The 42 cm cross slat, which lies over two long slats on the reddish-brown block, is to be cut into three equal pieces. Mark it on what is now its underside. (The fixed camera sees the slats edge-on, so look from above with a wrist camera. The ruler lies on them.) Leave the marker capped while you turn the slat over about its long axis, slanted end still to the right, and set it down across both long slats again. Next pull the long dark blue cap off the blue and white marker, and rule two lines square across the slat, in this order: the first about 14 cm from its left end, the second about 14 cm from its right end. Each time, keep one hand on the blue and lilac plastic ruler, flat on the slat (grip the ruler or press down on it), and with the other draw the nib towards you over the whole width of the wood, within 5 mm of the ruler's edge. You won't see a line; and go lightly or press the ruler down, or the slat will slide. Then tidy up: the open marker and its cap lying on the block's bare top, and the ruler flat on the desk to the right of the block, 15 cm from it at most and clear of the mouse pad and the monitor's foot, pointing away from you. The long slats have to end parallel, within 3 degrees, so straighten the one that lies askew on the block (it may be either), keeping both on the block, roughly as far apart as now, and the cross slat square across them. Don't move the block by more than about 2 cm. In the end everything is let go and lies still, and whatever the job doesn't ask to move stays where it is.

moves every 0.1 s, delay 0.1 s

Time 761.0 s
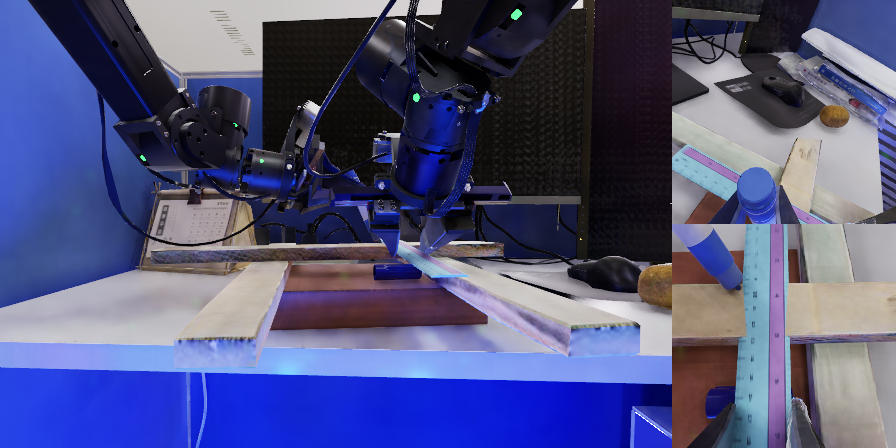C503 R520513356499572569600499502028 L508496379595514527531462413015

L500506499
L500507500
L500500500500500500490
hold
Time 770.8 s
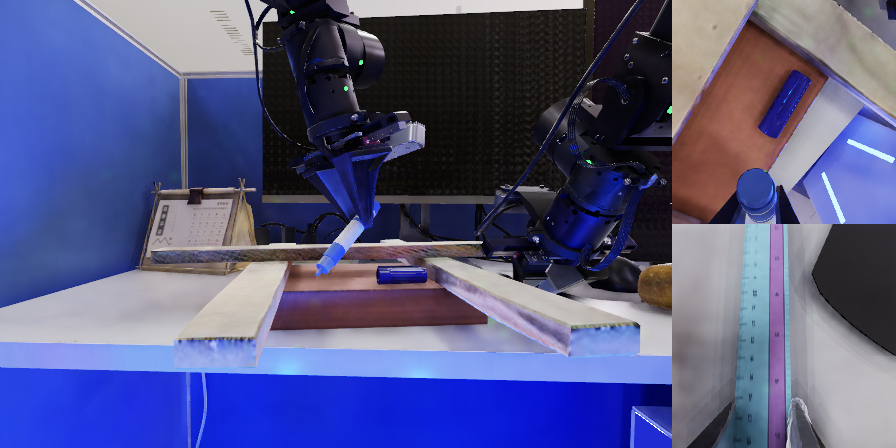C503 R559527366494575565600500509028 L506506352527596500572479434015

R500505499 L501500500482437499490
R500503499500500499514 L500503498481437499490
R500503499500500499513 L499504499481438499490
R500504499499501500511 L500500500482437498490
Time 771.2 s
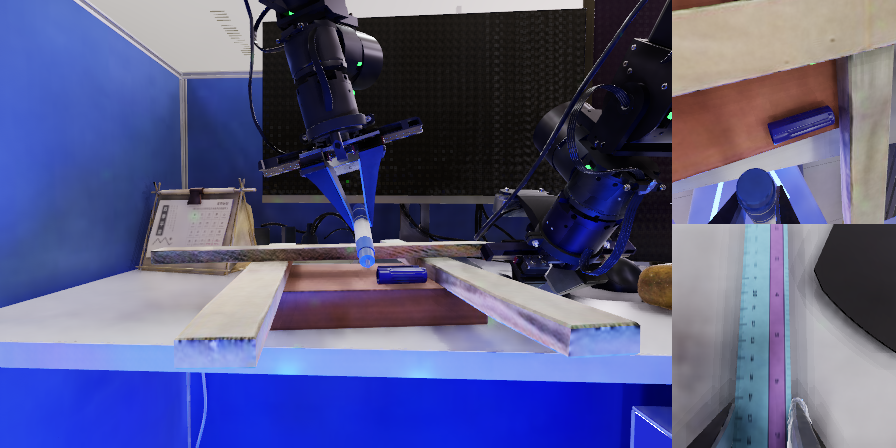C503 R559528366494575566600500509039 L506507351527596500596473508015

R501504499 L501498501483437498490
R502491490 L501498500483437498490
R503477482 L501499499482438499490
R502481485 L501499499488459499490
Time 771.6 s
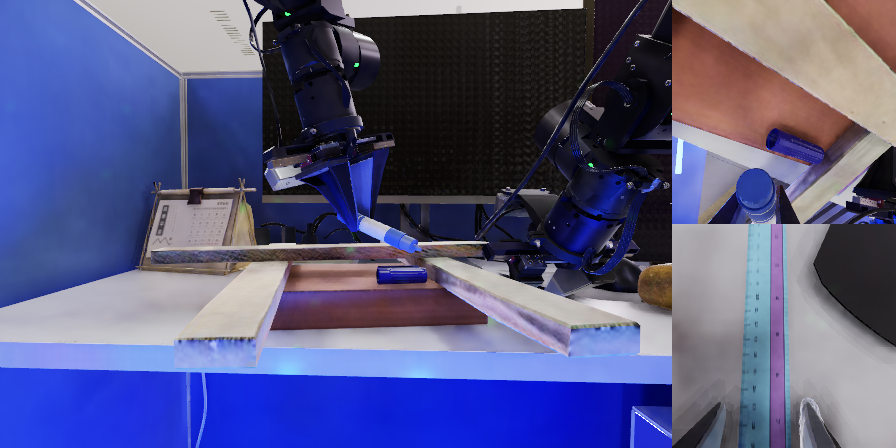C503 R559524363494575566600500509040 L506506352527596502561481577015

R502481486 L501499499490468499490
R502477481 L501501498490468499490
R502474484 L501501498491471499490
R502474486 L497503500494477498490
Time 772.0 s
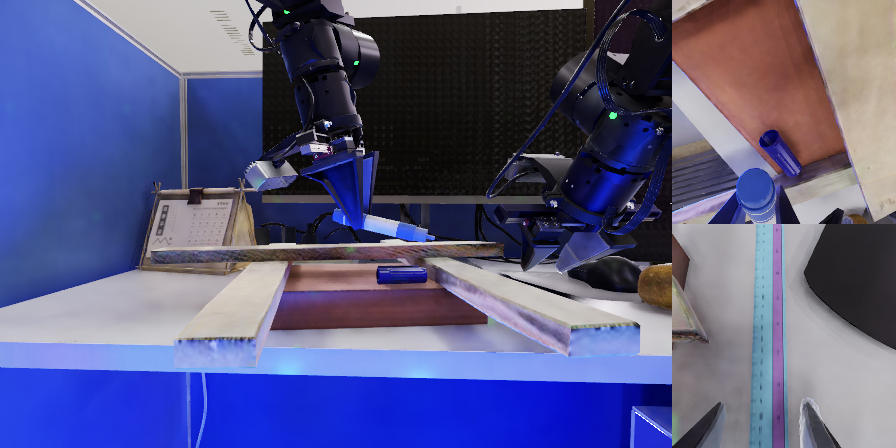C503 R560515358494575566600500509040 L506506352527596502526491596015

R502471485 L493504502496480497490
R501476490 L494502503498487497490
R501483493 L494503505498486496490
R501487492 L491506504497482496490
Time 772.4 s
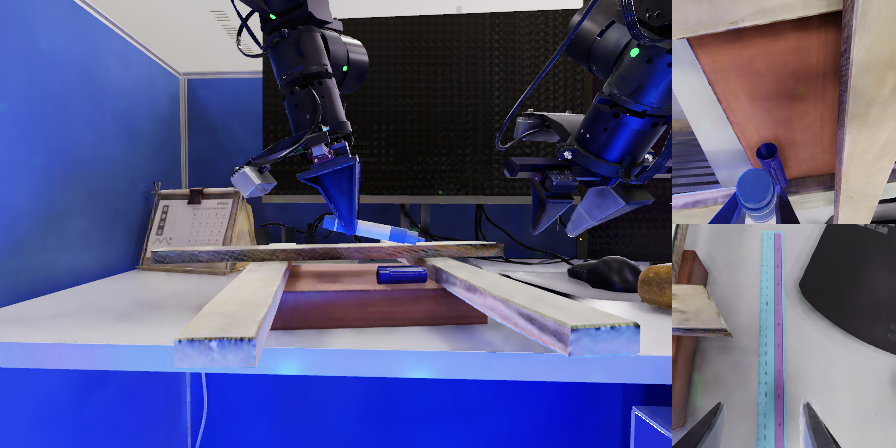C503 R560507355495575565600500509040 L503508352528596504507494600015

R500488495 L489507506497479495490
R500494498 L489507507497478494490
L491510506497480495490
L493513505498483495490
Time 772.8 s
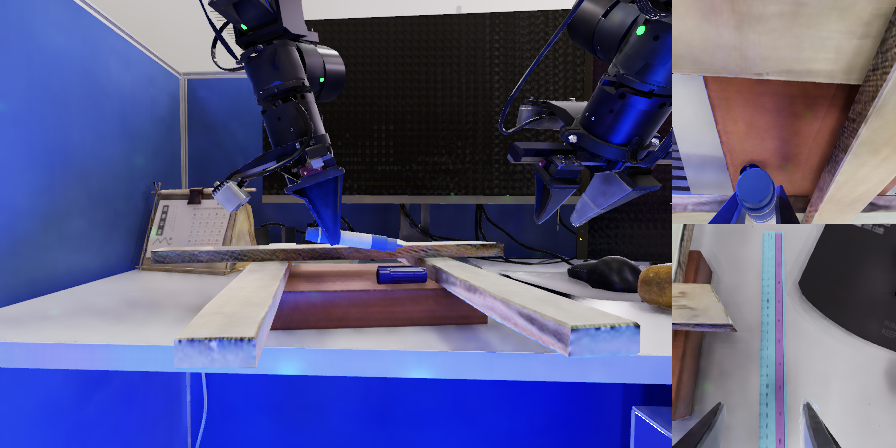C503 R560504354495576565600500509040 L498511354531595508480498598015

L497517503499490497490
L500518502500495498490
L502515501
L501512500
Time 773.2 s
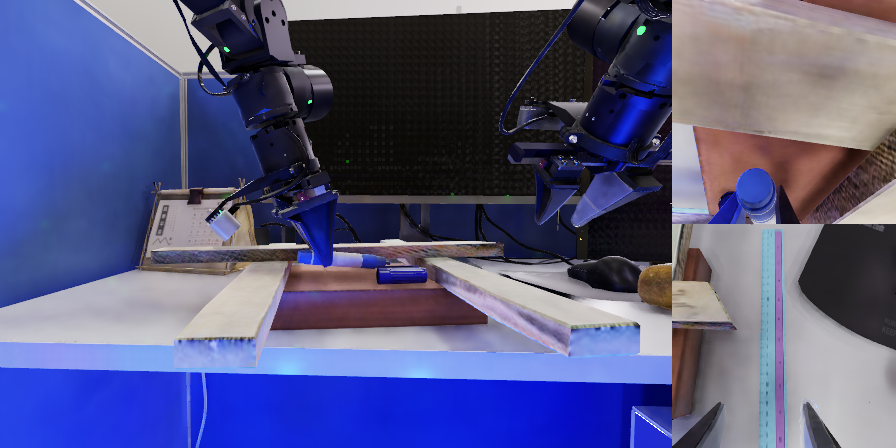C503 R560504353495576565600500509040 L497518355533594510472499596015

L501510500
L501511499
L501508499
L501506499
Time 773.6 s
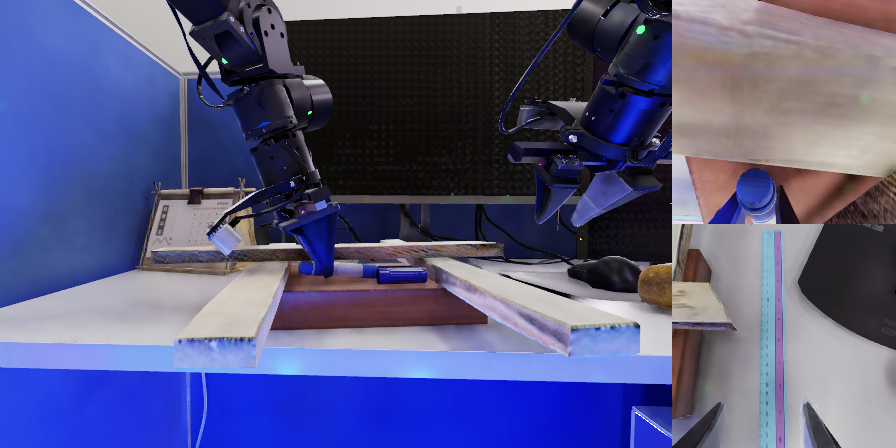C503 R560504353495576565600500508040 L497519355533594511471499596015

L501505499499500500514
L500505498498500500512
L500505498498500500509
L500505498
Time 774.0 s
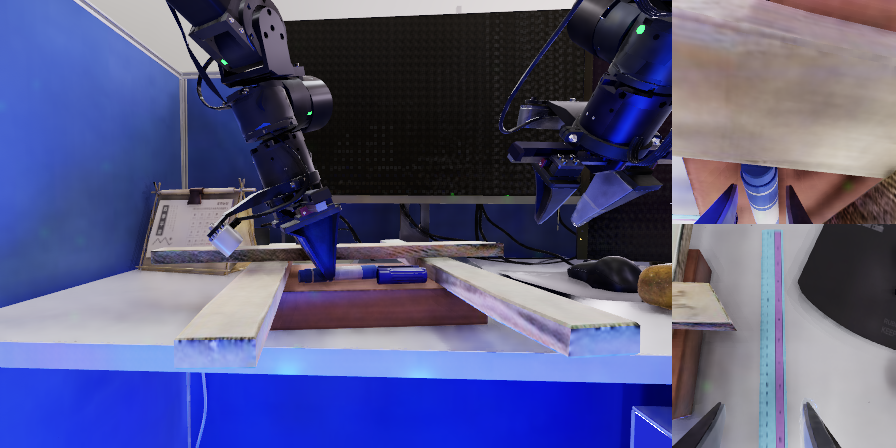C503 R560504353495576565600500508040 L497520355534594511471499596026

L500503498
L500502498
L495487497
L489473496
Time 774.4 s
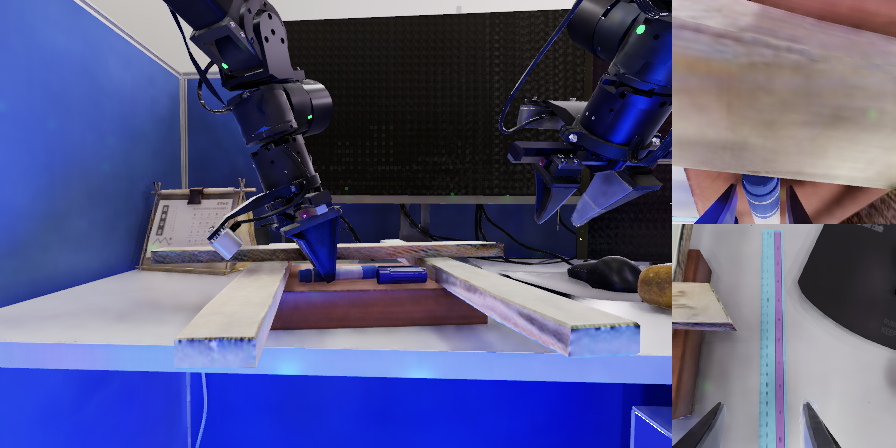C503 R560504353495576565600500508040 L497520355533594509471501596026

L491475497
L492471495
L491471490
L491470490
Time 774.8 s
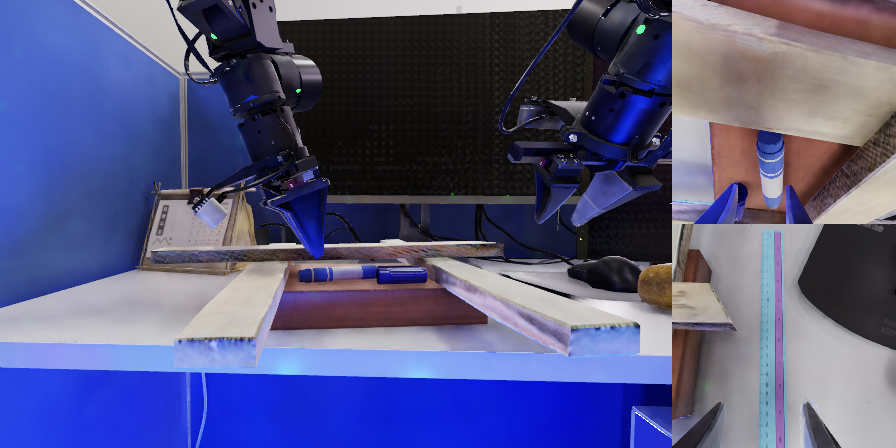C503 R560504353495576565600500508040 L493511353533594509470501596026

L492473492
L493478492
L494479493
L495481495
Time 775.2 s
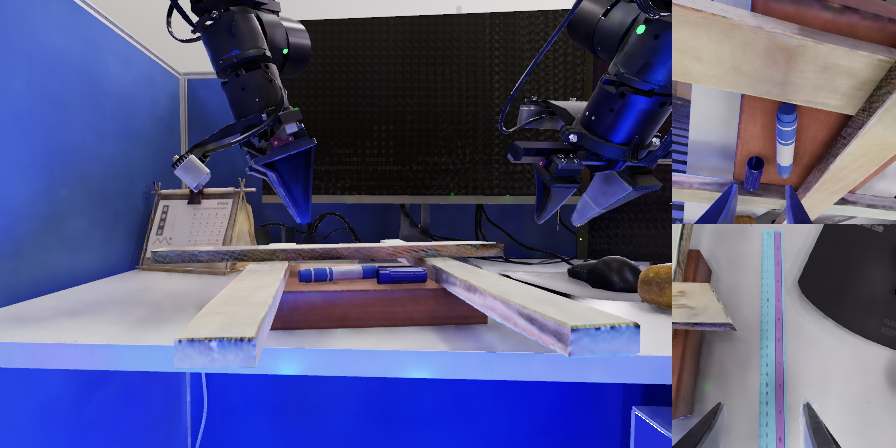C503 R560504353495576565600500508040 L490503350533594509470501596026

L496485496
L497490497
L498491498
L498490498
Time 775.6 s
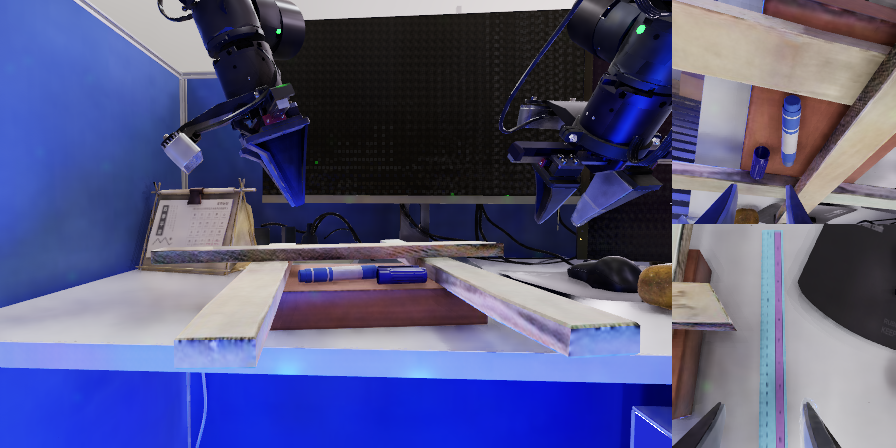C503 R560504353495576565600500508040 L489500349533594509470501596026

L497488497
L497488497
L497488497
L499492499
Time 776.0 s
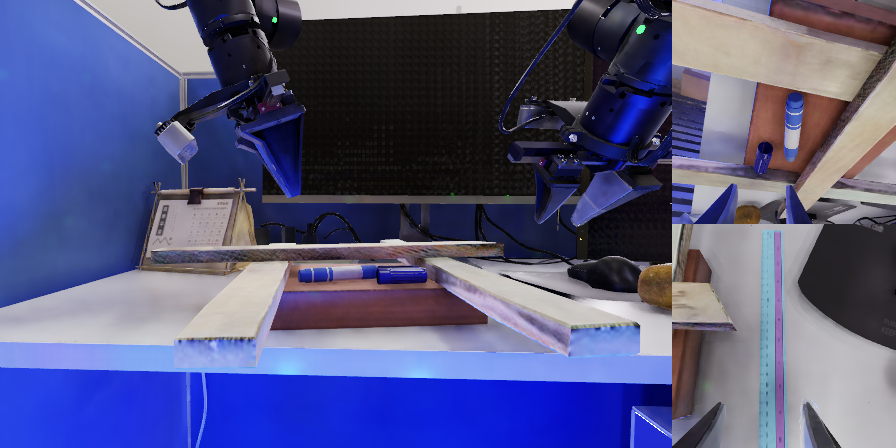C503 R560504353495576565600500508040 L488497347533594509470501596026

L500494500
L500495500
L500496500
L500496500
L500496500
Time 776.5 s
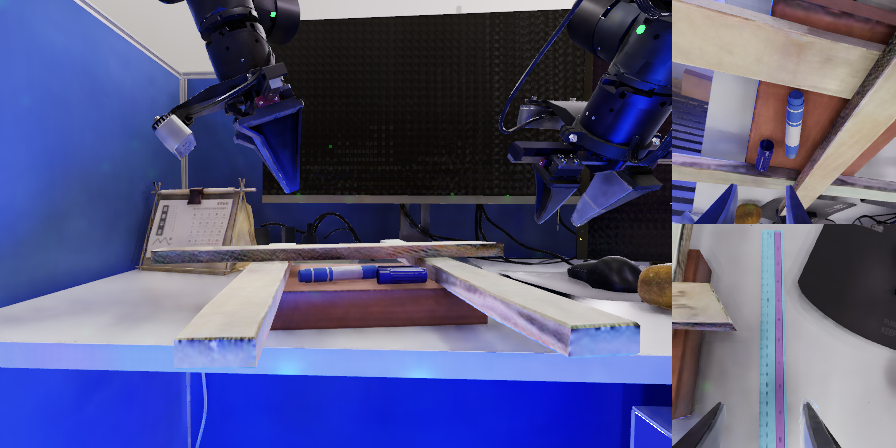C503 R560504353495576565600500508040 L488496347533594509471501596026

L500497500
hold
hold
hold
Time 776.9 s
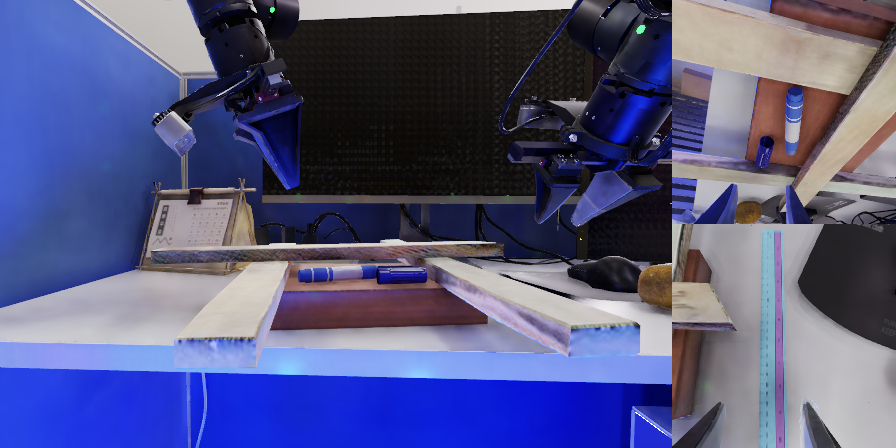C503 R560504353495576565600500508040 L488495347533594510471500596026

hold
hold
hold
hold
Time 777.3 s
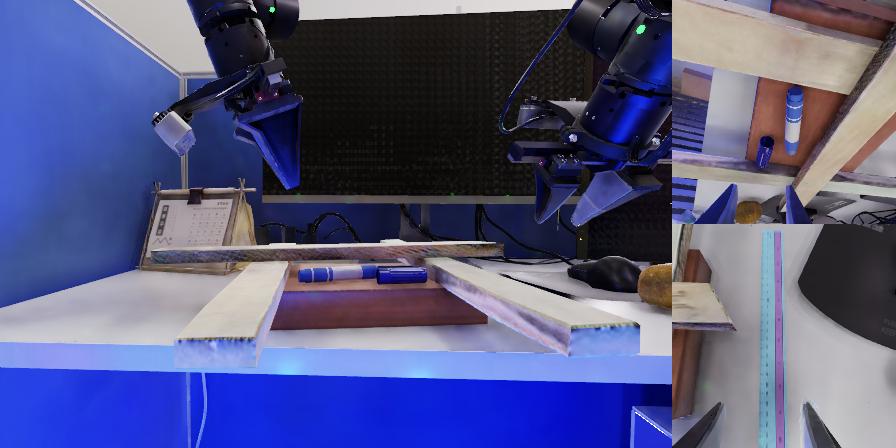C503 R560504353495576565600500508040 L488495347533594510471500596026

hold
hold
hold
hold
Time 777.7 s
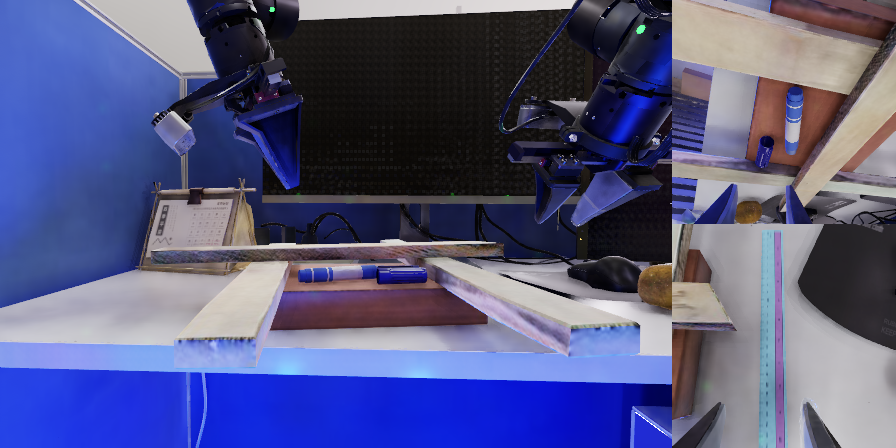C503 R560504353495576565600500508040 L488495347533594510471500596026

hold
hold
hold
hold
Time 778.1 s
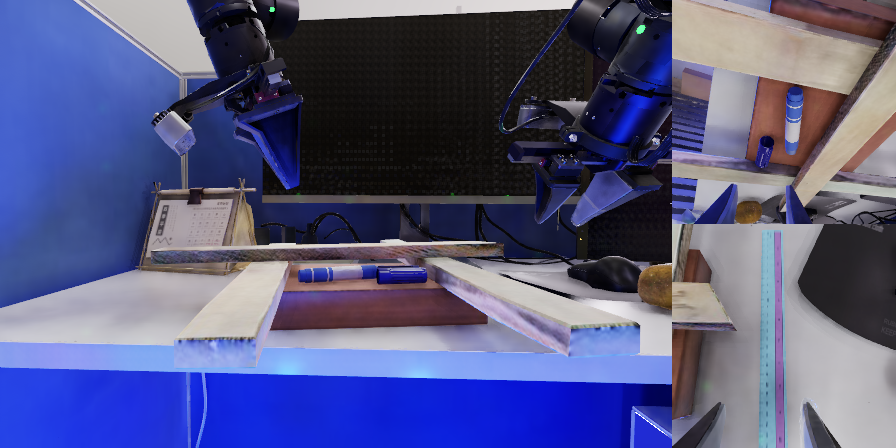C503 R560504353495576565600500508040 L488495347533594510471500596026

done
